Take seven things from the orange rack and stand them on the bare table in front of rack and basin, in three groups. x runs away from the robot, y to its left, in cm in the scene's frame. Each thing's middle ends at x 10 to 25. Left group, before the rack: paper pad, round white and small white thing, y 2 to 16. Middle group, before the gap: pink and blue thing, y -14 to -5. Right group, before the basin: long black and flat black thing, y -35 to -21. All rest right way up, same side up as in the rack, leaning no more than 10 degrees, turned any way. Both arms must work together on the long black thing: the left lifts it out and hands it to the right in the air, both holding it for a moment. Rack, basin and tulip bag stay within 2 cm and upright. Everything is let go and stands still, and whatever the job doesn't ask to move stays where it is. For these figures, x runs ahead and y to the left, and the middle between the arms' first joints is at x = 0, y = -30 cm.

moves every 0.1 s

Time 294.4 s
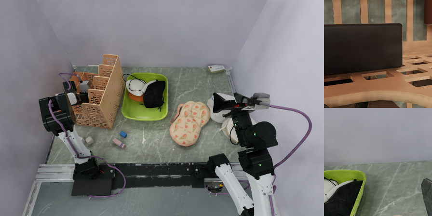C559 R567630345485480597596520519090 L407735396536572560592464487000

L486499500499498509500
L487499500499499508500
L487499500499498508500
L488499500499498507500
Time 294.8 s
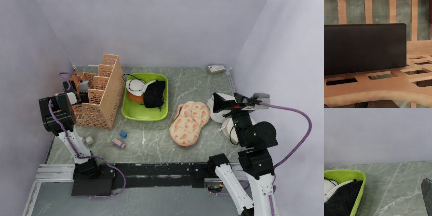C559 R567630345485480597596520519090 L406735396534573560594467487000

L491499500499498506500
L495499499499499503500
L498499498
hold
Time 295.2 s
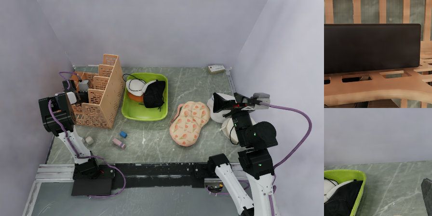C559 R567630345485480597596520519090 L404735396529575559595472488000

L503499499
L503499499
L503499499
L503499499
L503499499
L502499499
L502499499
L502499500
L502499500
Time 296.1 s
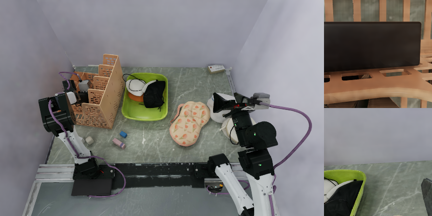C559 R567630345485480597596520519090 L404735396529575559595472488000

L502499500
L503491502
L503483504
L503471505502499500500
L501459508505498501500
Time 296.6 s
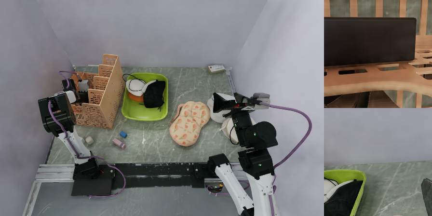C559 R567630345485480597596520519090 L404734395530577557595471489000

L498453508506498503500
L494451509506498505500
L485468506503499509500
L479485503500500511500
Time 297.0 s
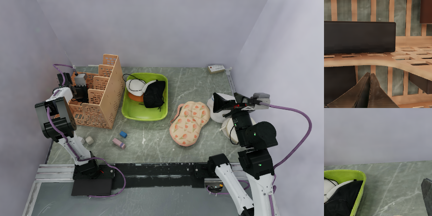C559 R567630345485480597596520519090 L402720396526576560596475490000

L475498500499500512500
L475502501500501512500
L474502502501501511500
L479501505502501509500
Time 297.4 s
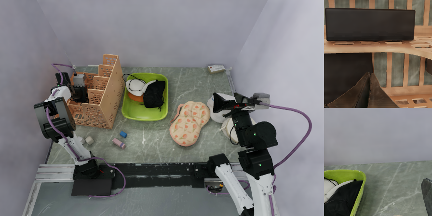C559 R567630345485480597596520519090 L398721393520580557598482490000

L482502508502501509540
L484503509503501509540
L484505509503501510540
L484506510503500510512
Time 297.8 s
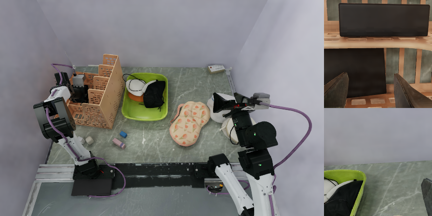C559 R567630345485480597596520519090 L396721393516581556599487489042

L486507510503500510540
L487509510503500510538
L490508510503501508527
L492508509503501506505
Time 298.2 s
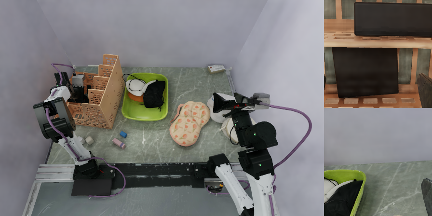C559 R567630345485480597596520519090 L392721393510582556599494490085

L495508508503501505500
L496508508503501504500
L497508508503501503500
L497508508503501503500
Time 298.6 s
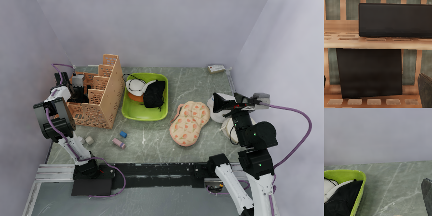C559 R567630345485480597596520519090 L392722394509582557599496490086

L498507507502501502500
L498505505
L499502504
L499500502
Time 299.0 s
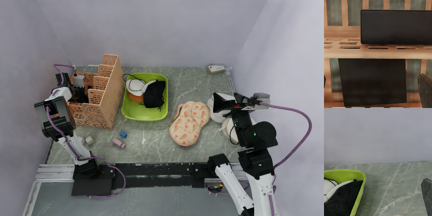C559 R567630345485480597596520519090 L391724395508581558599498490086

hold
hold
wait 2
L501508499
L501515500499500500500
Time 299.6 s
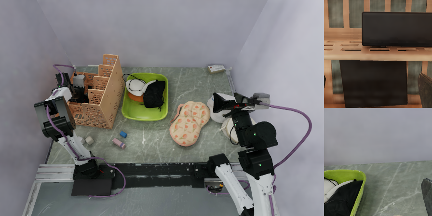C559 R567630345485480597596520519090 L391724395508581558599498489086

L501514500
L501515502500500501500
L500511504
L499510505
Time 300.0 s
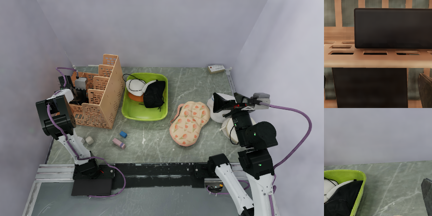C559 R567630345485480597596520519090 L392729395508582557599498489086

L499508504
L498507503
L499507503
L499505503
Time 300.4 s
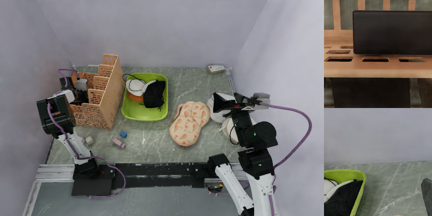C559 R567630345485480597596520519090 L392732395508582557599498489086

L499506503
L499506503
L499505502
L500503501
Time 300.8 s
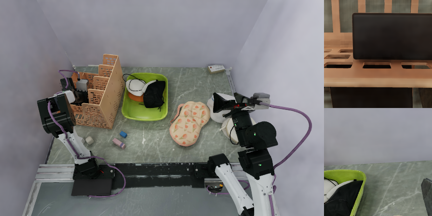C559 R567630345485480597596520519090 L392734396507581558599499489086

L500501501
hold
hold
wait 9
L500502499499500500460
